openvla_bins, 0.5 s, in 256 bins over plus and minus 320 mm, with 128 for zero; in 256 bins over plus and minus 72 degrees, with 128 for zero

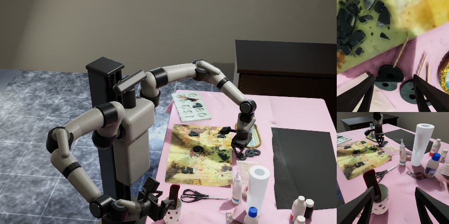R -9 306 1414, 70 -15 70, 69 40 -60, 57. L 350 191 1945, 0 82 57, 54 -48 69, 54. Base. Camera 1285, 0 -83 -56

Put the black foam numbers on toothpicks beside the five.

128 128 128 128 128 128 163 128 131 130 128 128 128 157 128 128 128
